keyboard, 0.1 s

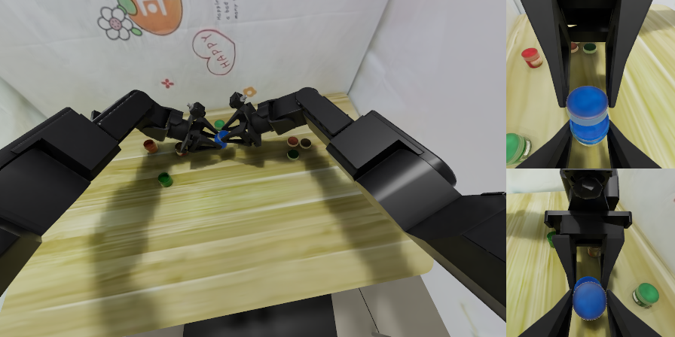R -75 483 382, -89 46 0, -1 -1 100, 34. L -101 514 380, 86 51 0, 0 0 -100, 34. Base. Camera 590, 0 87 49, 100 0 0

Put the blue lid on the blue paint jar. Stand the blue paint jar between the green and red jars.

R> a2 x10 L> x11
